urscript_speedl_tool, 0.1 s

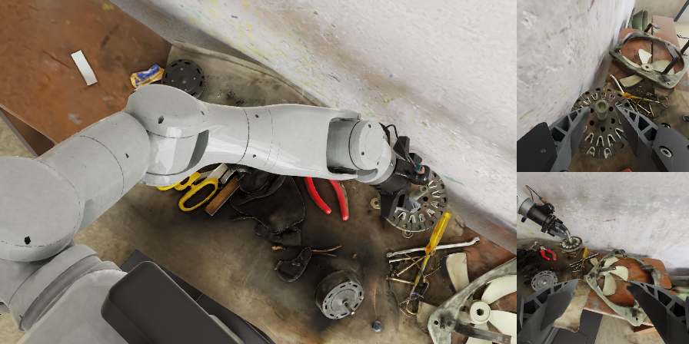R 363 1059 -165, 28 60 75, 93 3 -37, 79. L 297 1178 221, 62 76 -17, -26 0 -96, 40. Camera 1313, 0 98 22, 100 0 0

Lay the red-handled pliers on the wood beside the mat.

speedl(in_tool([0.000, 0.000, 0.000, 0.00, 0.00, 0.00]), a=5) # right
rq_move(0) # right
speedl(in_tool([-0.010, 0.002, -0.040, -0.01, -0.02, -0.01]), a=5) # left
rq_move(126) # left
